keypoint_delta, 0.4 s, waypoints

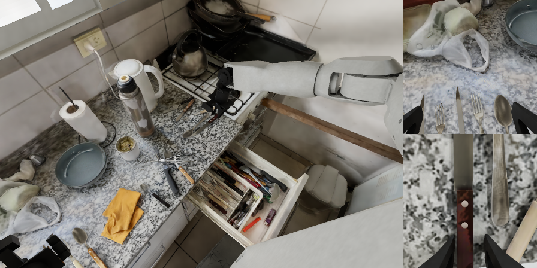R 67 732 574, -18 97 -18, -70 0 72, 30. L -429 588 20, -61 60 52, 72 14 68, 89. Base. Head -43 58. Camera 745, 0 84 54, 100 0 0

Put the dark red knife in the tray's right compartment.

R499502499480500522521500479 L501501501500500499500499499 B500500500
